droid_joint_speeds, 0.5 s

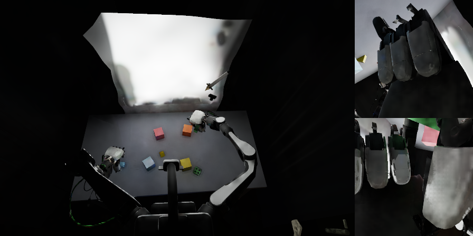R joints -27 -70 98 -88 34 9, 533 -179 85, -31 31 -90, -72 -69 1, 28, tips 40 100 68, 43 46 74, 26 76 4, 40 74 -8, 53 73 -26. L joints 85 -44 52 -26 -59 62, 333 328 50, -9 -54 -84, 99 -15 -1, 67, tips 34 -119 73, 34 -28 77, 20 -73 12, 33 -72 -2, 47 -71 -15. Camera -119 -6 1283, 53 -3 -85, -6 -100 0

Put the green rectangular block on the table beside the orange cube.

[-0.27, -0.14, 0.27, 0.63, -0.17, -0.37, 1.00, 0.000, 0.000, 0.000, 0.000, 0.000, 0.000, 0.000, 0.000, 0.000, 0.000, 0.000, 0.000, 0.000, 0.000, 0.000, 0.00, 0.00, 0.00, 0.00, 0.00, 0.00, 0.33, 0.000, 0.000, 0.000, 0.000, 0.000, 0.000, 0.000, 0.000, 0.000, 0.000, 0.000, 0.000, 0.000, 0.000, 0.000]
